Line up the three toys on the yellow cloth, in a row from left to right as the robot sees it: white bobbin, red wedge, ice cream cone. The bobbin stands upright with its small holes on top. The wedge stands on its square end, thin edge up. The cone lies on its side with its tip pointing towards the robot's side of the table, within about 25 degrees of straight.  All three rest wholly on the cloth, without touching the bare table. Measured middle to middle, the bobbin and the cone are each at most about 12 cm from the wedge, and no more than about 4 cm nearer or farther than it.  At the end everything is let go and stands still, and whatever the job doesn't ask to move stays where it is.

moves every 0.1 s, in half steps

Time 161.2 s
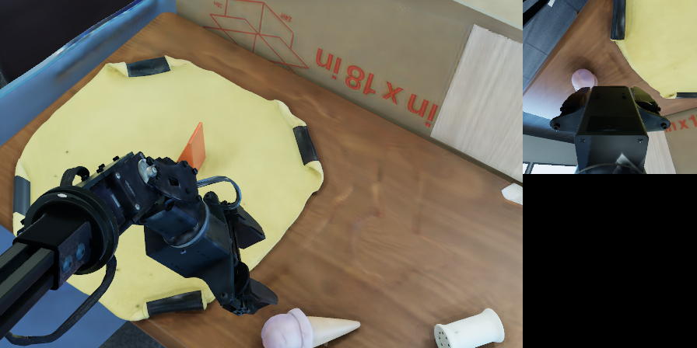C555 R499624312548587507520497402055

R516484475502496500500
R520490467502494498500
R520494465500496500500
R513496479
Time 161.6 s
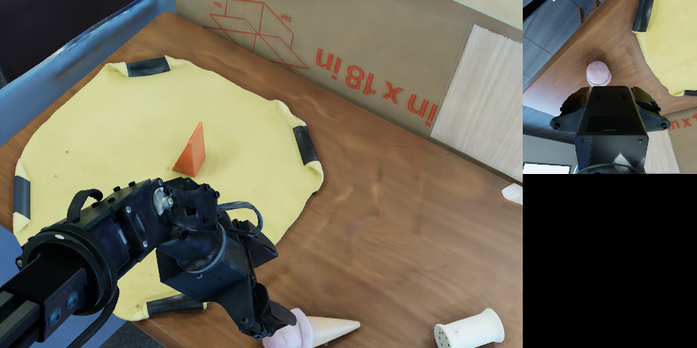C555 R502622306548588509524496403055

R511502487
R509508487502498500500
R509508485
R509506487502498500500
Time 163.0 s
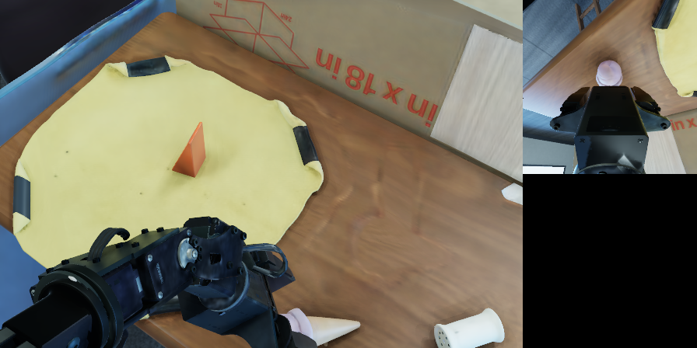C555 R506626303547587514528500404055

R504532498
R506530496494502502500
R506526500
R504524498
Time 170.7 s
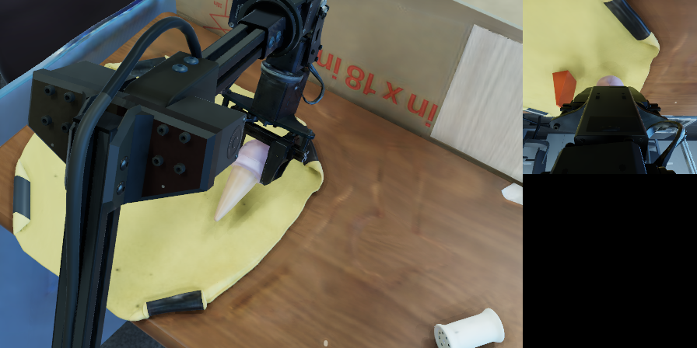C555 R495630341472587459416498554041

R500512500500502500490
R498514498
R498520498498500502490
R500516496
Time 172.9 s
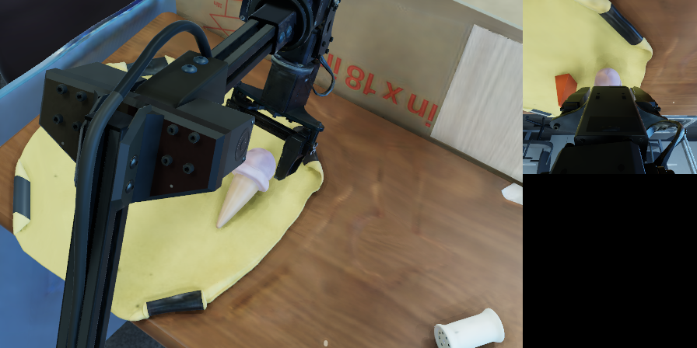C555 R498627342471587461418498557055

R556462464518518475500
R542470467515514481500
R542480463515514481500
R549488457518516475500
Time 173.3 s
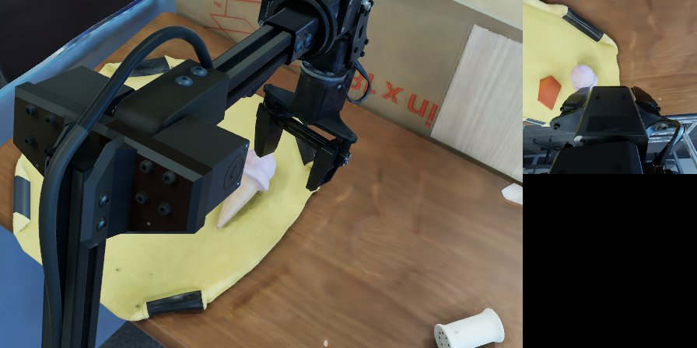C555 R507624336480594473425502566055

R538488465511512481500
R542484461513514481500
R549492455516518475500
R536490464513514481500
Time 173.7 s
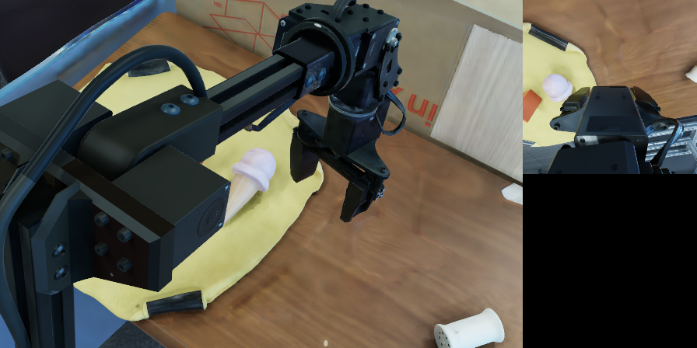C555 R515624329490598484433505574055

R539490459513514481500
R547494453516516475500
R536494462511512481500
R539492459513514479500
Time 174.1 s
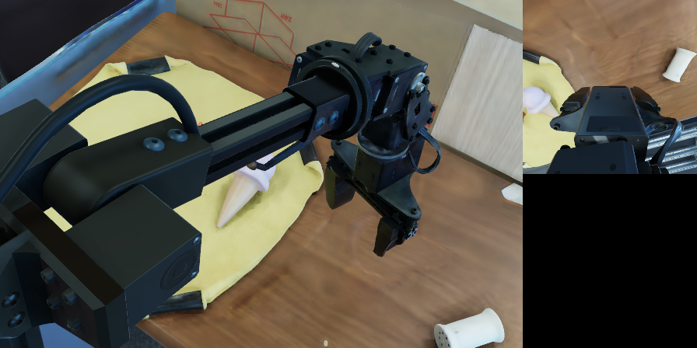C555 R522624322501600494441505580055

R547498453516518475500
R535496460511514481500
R537496457511514481500
R545500453516516475500
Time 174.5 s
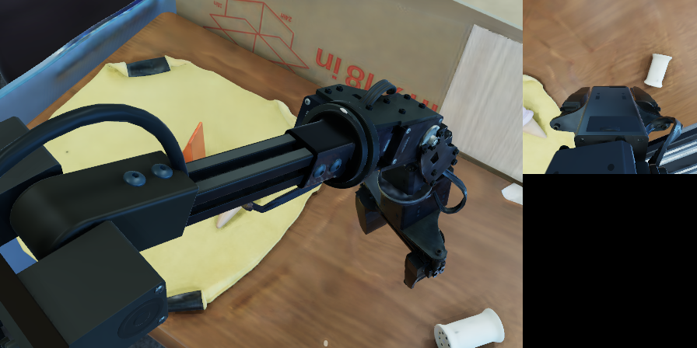C555 R529626315515599504450504587055

R535498460511512481500
R532498462509512485500
R534500466511510483500
R532502462509512483500
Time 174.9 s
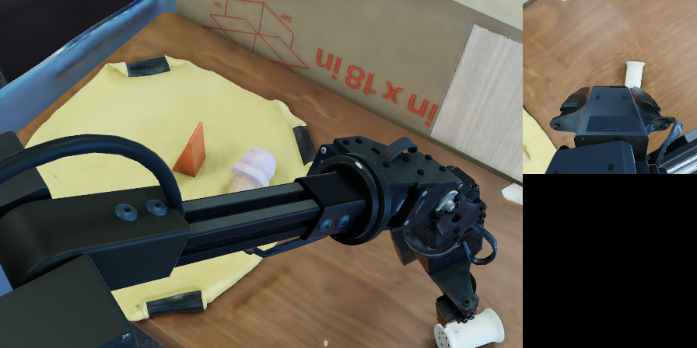C555 R536627308526596510460502591055

R526500470507510488500
R519502479505506490500
R517502483505506490500
R513504485503504492500
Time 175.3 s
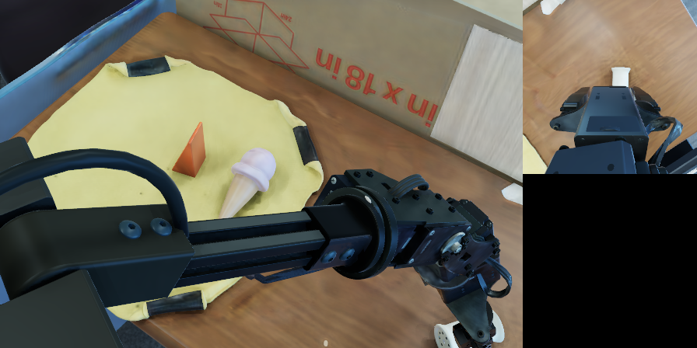C555 R540629305533594513465500593055

R511502487502502494500
R511502489502502494500
R511502489502502494500
R511504489502502494500
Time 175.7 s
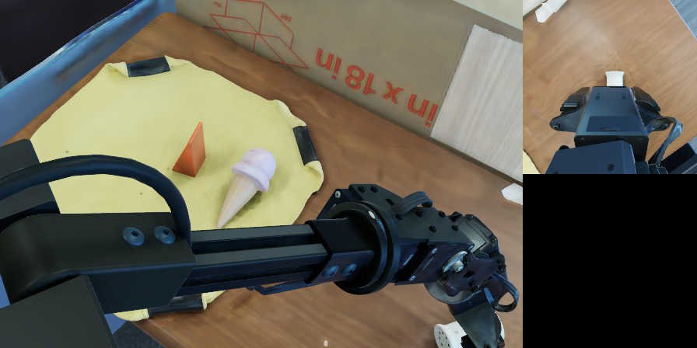C555 R542629303537592514467499594055

R509502491
R504500494
R502498498
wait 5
R506510498
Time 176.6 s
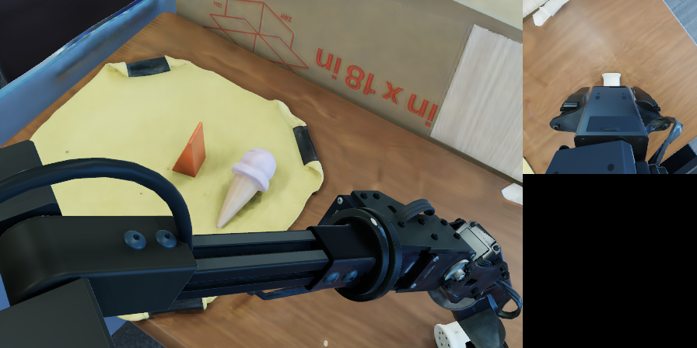C555 R543629302539591515468499595055

R506522500
R506522498500500500500
R504524498
R504520498
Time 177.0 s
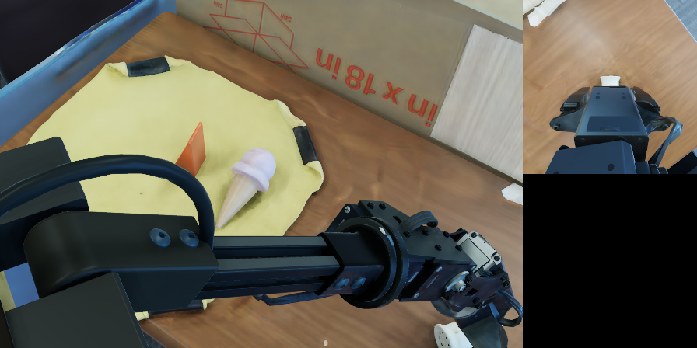C555 R544632302540591515468498595055

R504520498
R504518500500502500500
R502518500
R502518500
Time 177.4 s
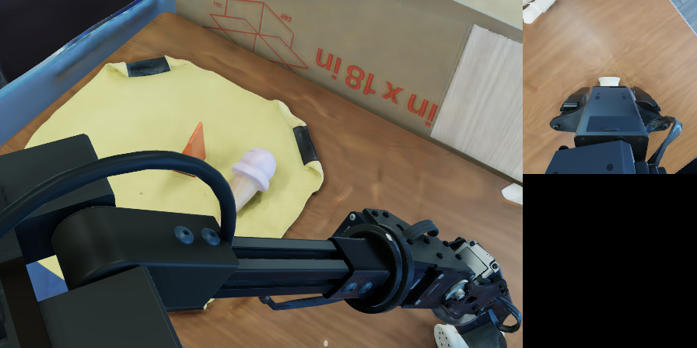C555 R545635302540590515467499594055

R500512500498500502460
R500508498498500502460
R500504500500502500460
R500502500500502500476
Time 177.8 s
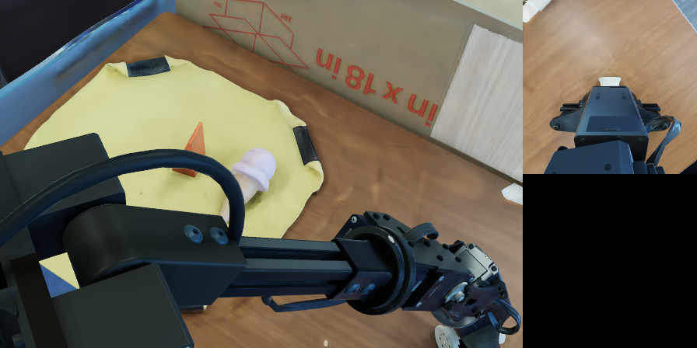C555 R545636302540590514468499595025

R498502498500500502476
R498504500498500502476
hold
hold
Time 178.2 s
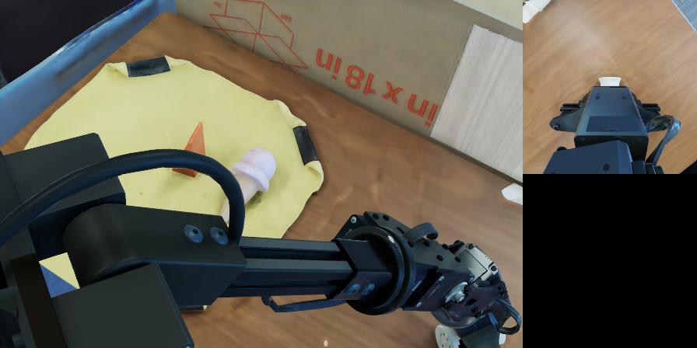C555 R545636302540590514468499595025

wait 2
R500484500
R500468500
R491444509494492498490
R481428513488486497490
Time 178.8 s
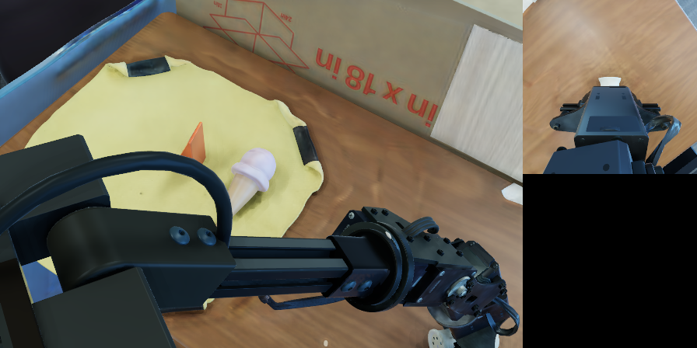C555 R543633300536593510468503595025

R478418528483478491490
R466426536479472491490
R463440543477468491490
R461446541475468492490
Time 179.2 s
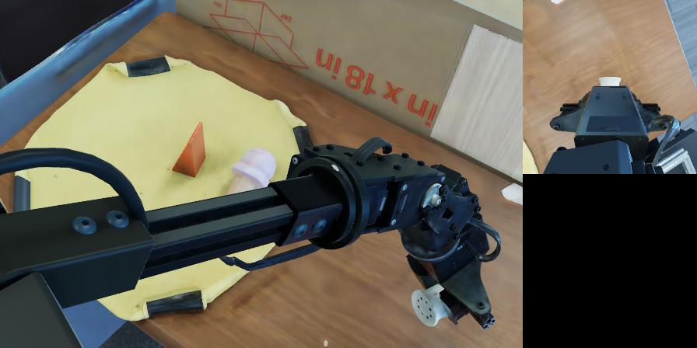C555 R537622305538593500450520584025

R461454541476470494490
R458458539478470493490
R458462539478470493490
R456466539476470494490
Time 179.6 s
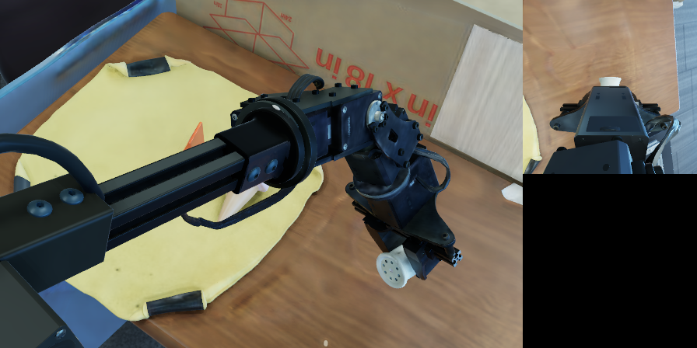C555 R529617311540591490436536568025

R456470539476470494490
R456472539476468496490
R456476539476466496490
R458478539476468496490
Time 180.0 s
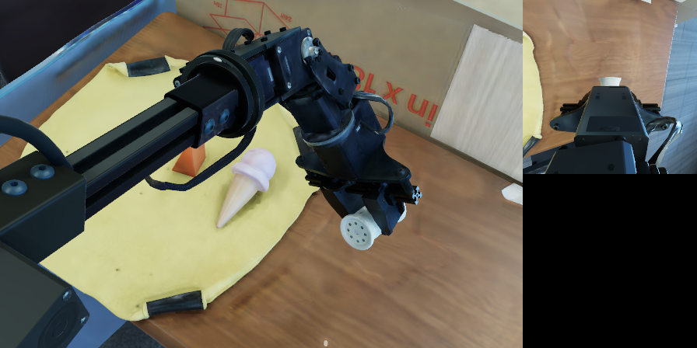C555 R522612317546587483425548546025

R456480537474468496490
R456484537474468496490
R456490537474468496490
R454490537474468496490
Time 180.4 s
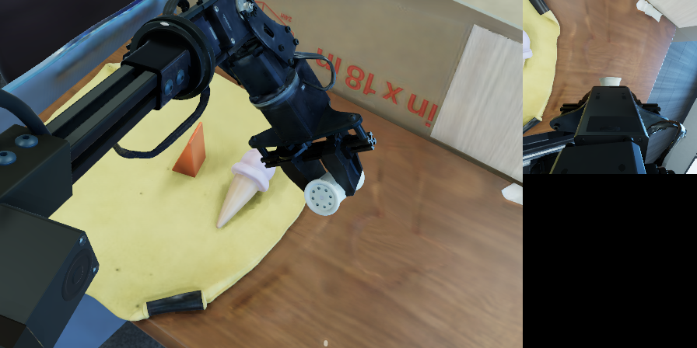C555 R514609323552582477420556520025

R454492535472470496490
R454492537474470496490
R456494537474468496490
R456494535472468498490
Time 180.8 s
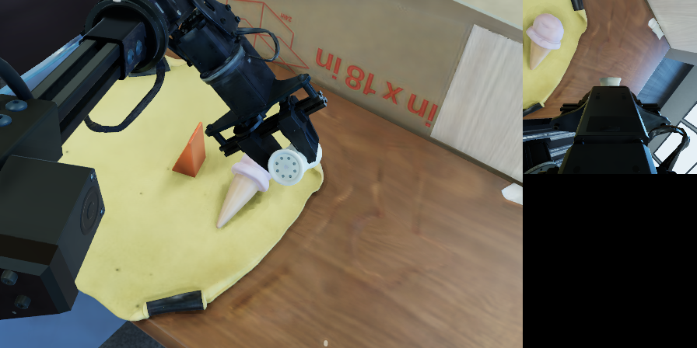C555 R507609329559576472420559491025

R454498535472470498490
R454498537474470496490
R454500535474470496490
R454500533474470496490
